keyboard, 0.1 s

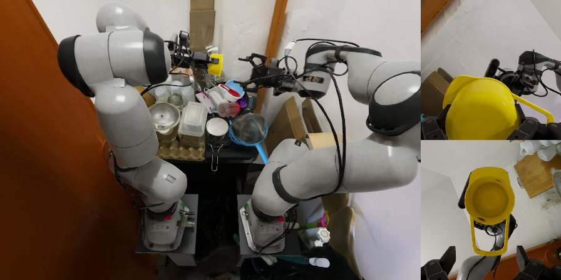R 92 513 732, -98 -13 15, -18 90 -40, 83. L 23 533 801, 98 15 -10, 4 -74 -67, 82. Camera 959, -1 80 60, 100 2 0

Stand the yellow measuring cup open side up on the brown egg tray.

R> a2 x1 L> d1 w1 k1 x40
